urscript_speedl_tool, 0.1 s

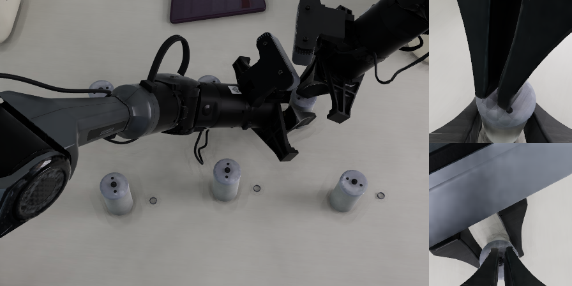R 146 613 409, -42 90 6, 14 0 99, 8. L 143 666 406, 79 53 31, 36 0 -93, 35. Camera 701, 3 89 46, 100 -3 0

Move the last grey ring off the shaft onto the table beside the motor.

speedl(in_tool([-0.018, -0.002, 0.024, 0.00, 0.00, 0.00]), a=5) # right
rq_move(237) # right
speedl(in_tool([0.000, 0.000, 0.000, 0.00, 0.00, 0.00]), a=5) # left
rq_move(187) # left
